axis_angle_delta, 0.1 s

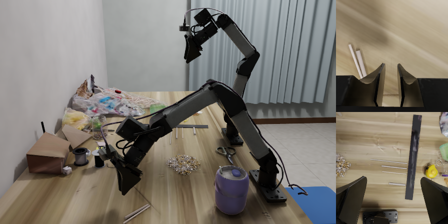R 249 -271 425, 78 -5 -62, 0 -100 7, 87. L 531 306 62, 59 32 -74, 46 -89 -2, 20. Camera 424 1114 597, -6 -95 -31, -100 6 0

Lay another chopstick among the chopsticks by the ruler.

right rotation: 0.65 -0.68 -0.34 0.1; gripper: 8.7
left position: -2.3 7.7 2.7; rotation: 0.17 -0.34 0.93 17.3; gripper: 2.1
